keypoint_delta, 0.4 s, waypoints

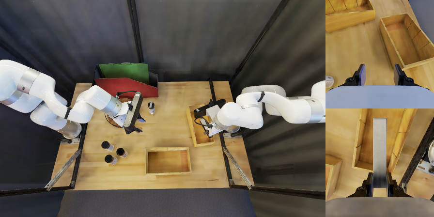R 270 815 239, 2 100 1, 92 -2 39, 21. L -115 745 253, 56 81 -18, -23 -6 -97, 50. Camera 1002, 0 90 43, 100 0 0

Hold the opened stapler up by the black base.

R453446494509498503474501471 L518496462520483492518487502
